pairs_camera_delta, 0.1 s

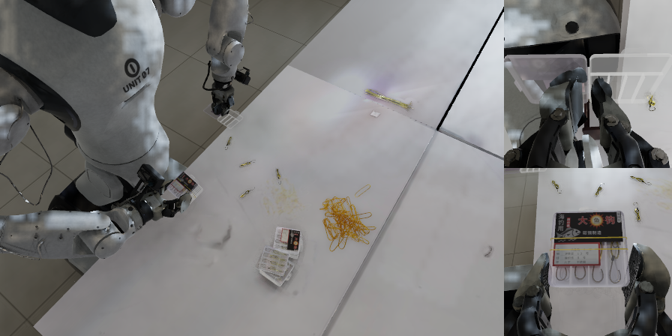R -201 64 1041, 68 -41 61, 71 57 -40, 73. L -103 -197 1296, -8 66 75, 76 52 -39, 5. Camera 979, 0 -58 -82

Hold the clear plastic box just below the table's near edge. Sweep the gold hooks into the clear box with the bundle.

R: rotation rx=+0.0 ry=+0.1 rz=+0.0 grip=-40 | L: position x=-25 y=+0 z=+0 rotation rx=+0.0 ry=-1.4 rz=-1.4 grip=-5
